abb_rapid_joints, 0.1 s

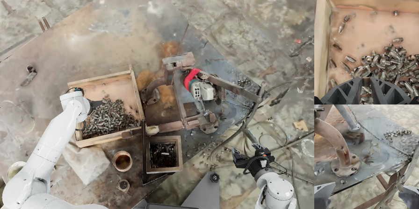R joints -119 -80 125 -135 -1 49 49, 350 -297 166, 77 25 -59, 28 -96 -4, 79. L joints 62 -31 -60 -96 -128 45 69, 469 368 113, 35 5 -94, 36 -93 8, 9. Camera 64 46 1267, 37 2 -93, 11 -99 2
T_ROB_R: MoveAbsJ [-119.0,-79.5,124.6,-134.6,-0.7,49.3,49.4], vmax, fine, tool0;
T_ROB_R: g_MoveTo 78.8;
T_ROB_L: MoveAbsJ [61.8,-30.6,-60.5,-95.6,-127.6,45.4,69.4], vmax, fine, tool0;
T_ROB_L: g_MoveTo 9.0;

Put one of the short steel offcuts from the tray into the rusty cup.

T_ROB_L: MoveAbsJ [61.9,-30.2,-60.2,-96.4,-129.2,44.8,70.1], vmax, fine, tool0;
T_ROB_L: g_MoveTo 1.3;
